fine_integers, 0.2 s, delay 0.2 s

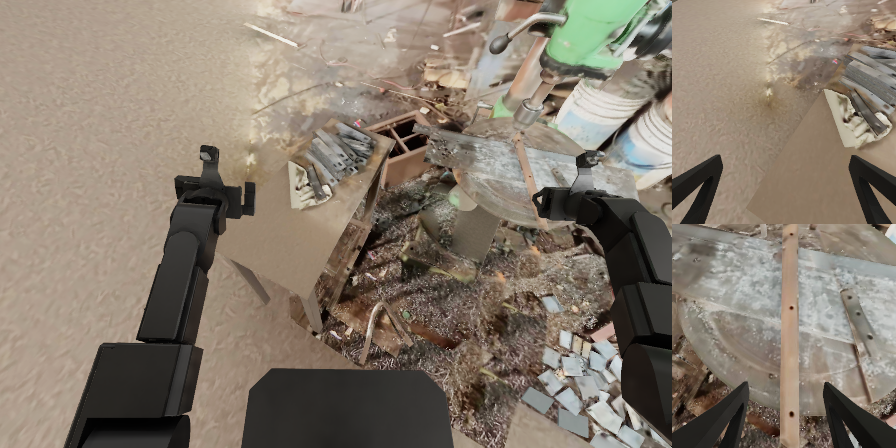R 632 -464 173, 70 -3 -71, -2 -100 2, 59. L 612 271 244, 85 9 -52, 1 -99 -16, 99. Base. Camera 220 23 749, 51 2 -86, 1 -100 -1
63180,-46392,17254,28849,-264,11801,5877,61173,27137,24409,-26156,1061,-14612,9917,0,0,0

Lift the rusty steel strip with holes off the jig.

63300,-47425,17294,28857,-367,11726,6005,61173,27126,24408,-26157,1067,-14612,9917,-3,2,-3
